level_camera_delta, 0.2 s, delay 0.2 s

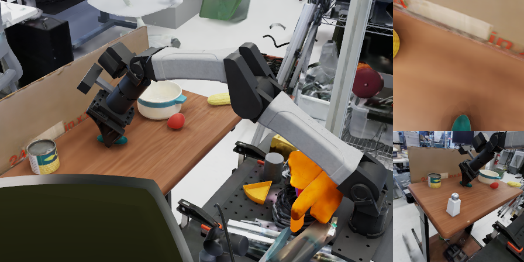R -209 670 970, -61 79 10, 14 -2 99, 48. Camera 687, 0 56 83, 100 0 0

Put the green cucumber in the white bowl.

R502500502501501500460
